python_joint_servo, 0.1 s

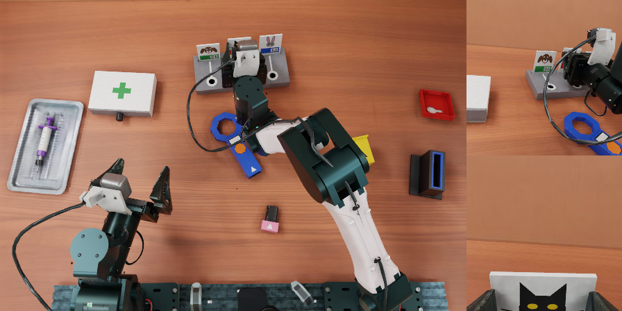R joints 32 145 80 62 27 2, 564 17 81, 99 10 -4, 10 -100 -1, 53. L joints -3 2 1 -5 12 -10, 237 205 179, 96 -25 -8, -23 -95 21, 96. Camera 22 29 897, 32 1 -95, -1 -100 -1
right.servo_j([0.566, 2.523, 1.397, 1.084, 0.464, 0.027])
right.gripper.move(0.053)
left.servo_j([-0.053, 0.035, 0.025, -0.081, 0.217, -0.179])
left.gripper.move(0.096)

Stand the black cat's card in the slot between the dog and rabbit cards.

right.servo_j([0.569, 2.529, 1.393, 1.071, 0.465, 0.024])
right.gripper.move(0.048)
